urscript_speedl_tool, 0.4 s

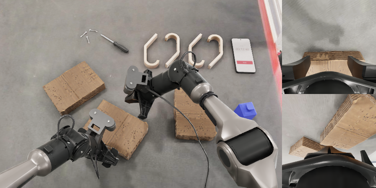R -34 757 379, -62 79 1, -6 -3 -100, 0. L -122 797 233, 16 96 23, -84 1 54, 86. Camera 868, 0 88 47, 100 0 0

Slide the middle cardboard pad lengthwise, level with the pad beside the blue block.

speedl(in_tool([0.095, 0.000, 0.108, 0.00, 0.07, -0.03]), a=5) # right
rq_move(255) # right
speedl(in_tool([0.035, 0.001, 0.081, -0.02, 0.01, -0.04]), a=5) # left
rq_move(0) # left
